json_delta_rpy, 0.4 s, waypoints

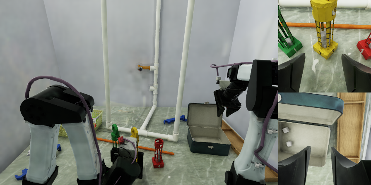R 350 -397 169, 55 0 -84, 2 -100 1, 34. L 163 35 49, 98 -17 -9, -17 -99 -1, 64. Camera -321 -11 520, 94 3 -35, 3 -100 0

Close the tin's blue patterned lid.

{"right": {"position": {"x": 18.3, "y": -18.0, "z": 5.0}, "rotation": {"roll": 0.1, "pitch": 0.6, "yaw": -3.3}, "grip": 0.39}, "left": {"position": {"x": 0.0, "y": 0.1, "z": -0.1}, "rotation": {"roll": 0.1, "pitch": 0.0, "yaw": 0.0}}}
